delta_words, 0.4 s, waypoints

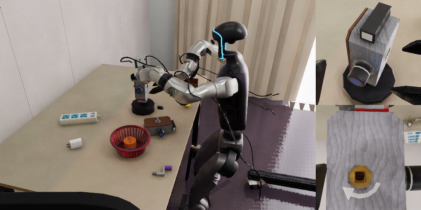R -28 616 1202, -83 53 16, -19 0 -98, 81. L -73 509 1126, -15 40 90, 98 -5 19, 82. Camera 756, 0 51 86, 100 0 0

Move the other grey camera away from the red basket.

R right 12 up 3 away 2 tipaway 1 cw 1 open 1 L right 4 up 6 away 7 tipnear 10 cw 11 tipleft 15 open 1
